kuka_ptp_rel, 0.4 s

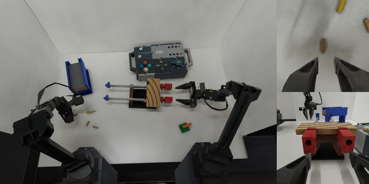R joints -20 48 24 -104 -93 16, 351 -200 95, 8 100 0, 100 -8 1, 66. L joints 24 12 43 -1 35 87, 267 414 52, 0 0 -100, -89 -46 0, 25. Camera -20 32 1017, 39 -1 -92, -4 -100 -1

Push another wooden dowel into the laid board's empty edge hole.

R: PTP_REL {A1 0.69, A2 -0.09, A3 0.43, A4 0.67, A5 0.34, A6 -0.06}
R: GRIP(67.2)
L: PTP_REL {A1 -0.02, A2 1.23, A3 0.16, A4 -0.07, A5 -1.38, A6 0.08}
L: GRIP(23.6)
